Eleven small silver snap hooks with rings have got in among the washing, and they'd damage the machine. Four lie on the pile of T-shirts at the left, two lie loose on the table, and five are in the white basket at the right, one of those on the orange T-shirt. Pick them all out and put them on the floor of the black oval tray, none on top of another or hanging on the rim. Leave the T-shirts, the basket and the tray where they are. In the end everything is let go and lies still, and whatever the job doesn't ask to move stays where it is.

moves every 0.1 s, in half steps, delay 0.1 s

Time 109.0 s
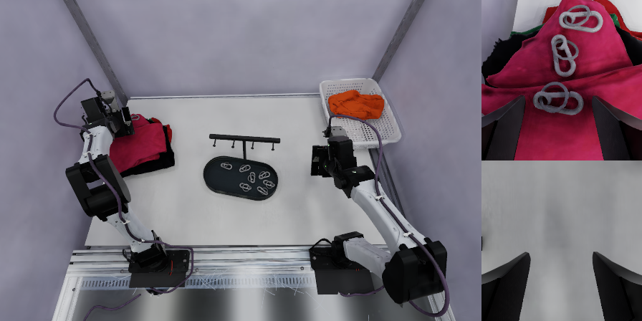C559 R565704368497569573600501503060 L379700408486566574598499519065

L500498500500498502460
L500500498500498500460
L499500496500498500460
L497500497500498500460
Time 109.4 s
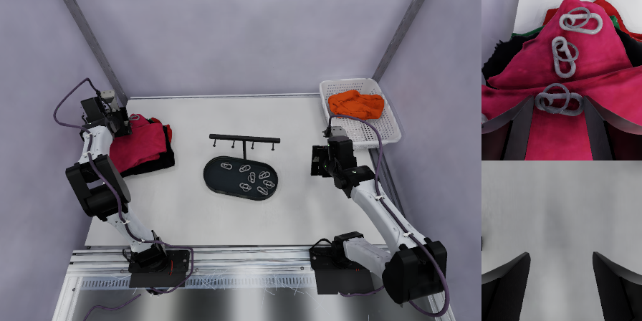C559 R565704368497569573600501503060 L379700408486565574598499519048

L501502498500500500460
L500484498505500503490
L498468500509500504490
L501436496514498507490
L504404491521498511490
L543384473523496511490
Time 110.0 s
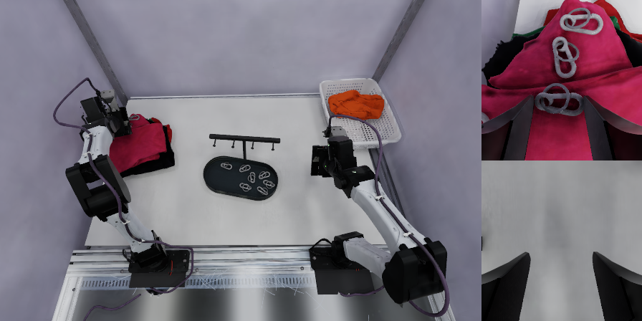C559 R565704368497569573600501503060 L378697408485564576598500520048

L580382456523496509490
L625424445518496506490
L653468442510496500490
L653514442505494497490
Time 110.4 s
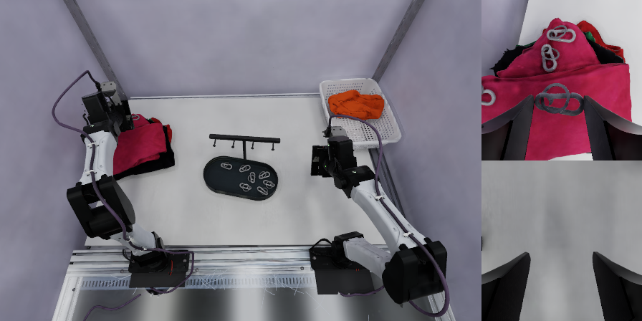C559 R565704368497569573600501503060 L395681401483553583598504518048

L643532447505490497490
L634536449510488498490
L630532450516488498490
L629526454522488497490
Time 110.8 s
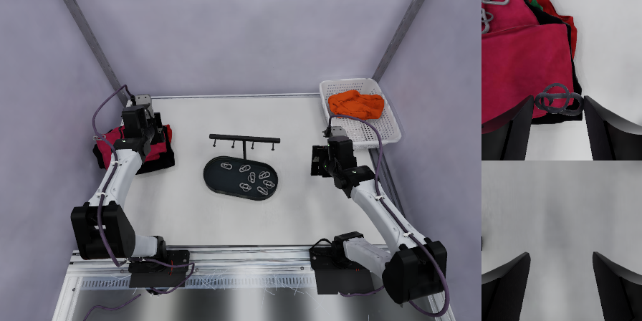C559 R565704368497569573600501503060 L420689392486555582599504515048

L627528455524488496490
L628532459525488494490
L628538461525488492490
L627542465524488490490
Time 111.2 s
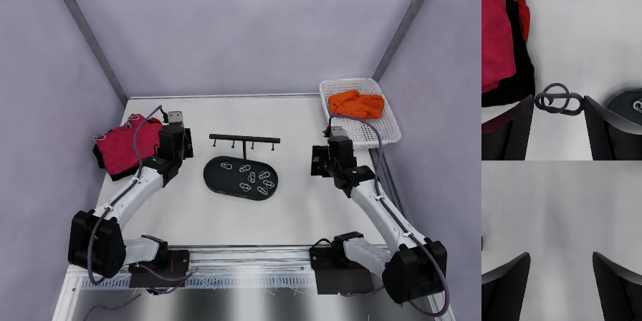C559 R565704368497569573600501503060 L444697383489549586599504510048

L628546469522488489490
L630556477518488489490
L633564480516488488490
L631566487514490488490
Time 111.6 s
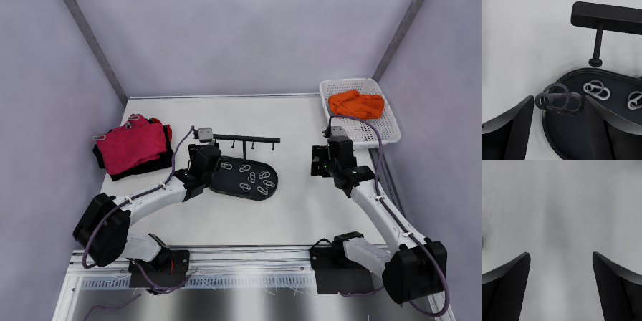C559 R565704368497569573600501503060 L468706377494544589600501506048

L632564495514492488490
L614558505511492493490
L597558509509492496490
L551558506503492503490
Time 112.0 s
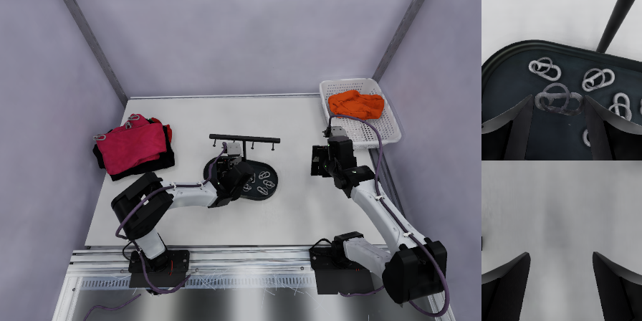C559 R565704368497569573600501503060 L488720375496544590600502504048

L513556501500490508490
L494542499498490509490
L490526500500492508490
L494512501501494506490
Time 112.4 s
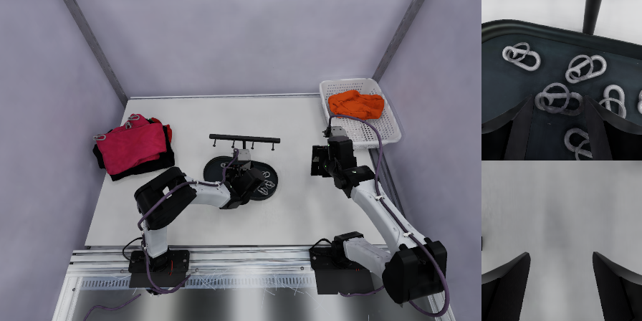C559 R565704368497569573600501503060 L490729374493547588600506505048

L495504503503494503490
L495500503505494503490
L495498503505494503490
L495498503505494503490
L495500503505494503490
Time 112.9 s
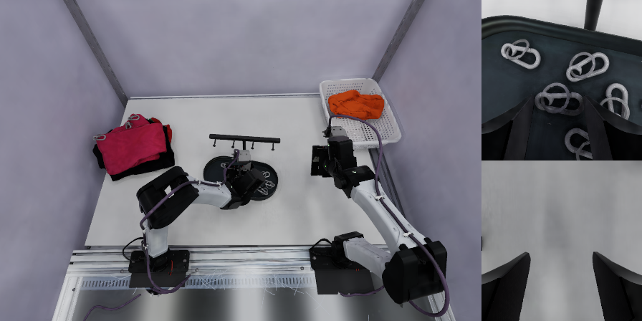C559 R565704368497569573600501503060 L489729374492547588600507505048

L497500503502494501490
hold
hold
hold
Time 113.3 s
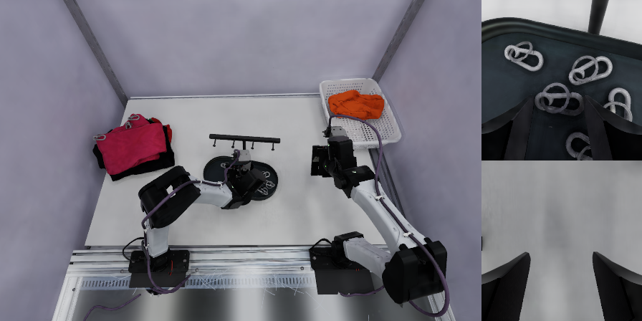C559 R565704368497569573600501503060 L489729375490545589599507508048

L499502494
L497504495
L497504497
hold
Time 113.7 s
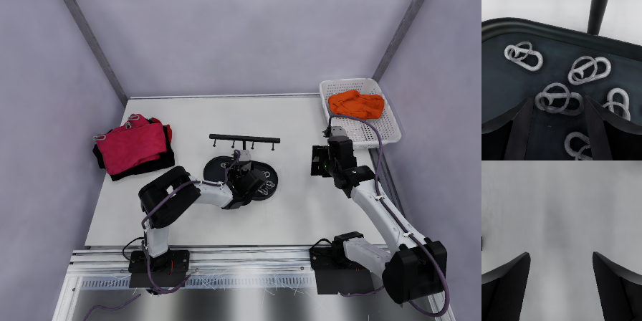C559 R565704368497569573600501503060 L489729375489545589599507508048

hold
hold
hold
hold
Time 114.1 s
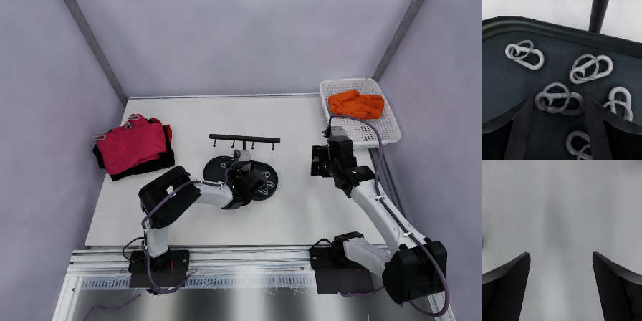C559 R565704368497569573600501503060 L489730374489545588599508508048

L498510499499502502490
L497522497497502505490
L497522497497502505514
L498520499497502505508
L500512498499502502507
L500506500
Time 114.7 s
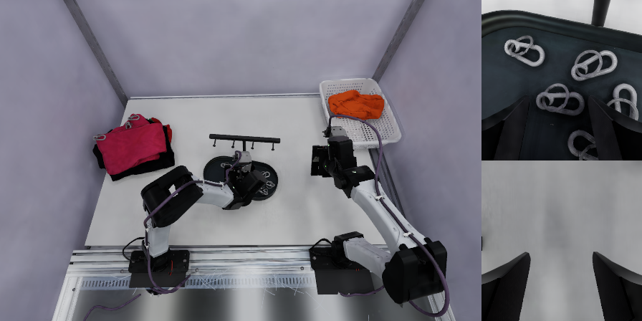C559 R565704368497569573600501503060 L489732374488546588599510508056

L500506500
L500506500
L500506500
L502490501501502498500
